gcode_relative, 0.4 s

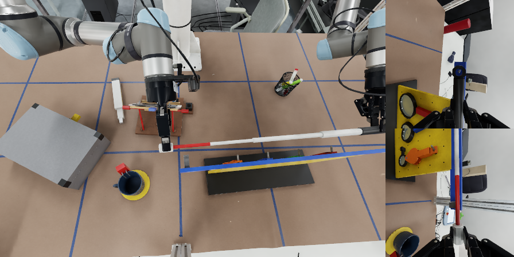R 692 -36 353, 85 6 -52, 52 4 85, 22. L 657 591 345, 86 4 -52, 52 4 86, 22. Camera 849 3 804, -41 7 -91, 6 100 5

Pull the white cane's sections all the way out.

T1 G91 G1 X20.5 Y1.1 Z-3.6 A-0.2 B-0.1 C0.1 S0.3
T2 G91 G1 X17.6 Y1.3 Z-7.8 A-0.3 B0.0 C0.1 S0.0
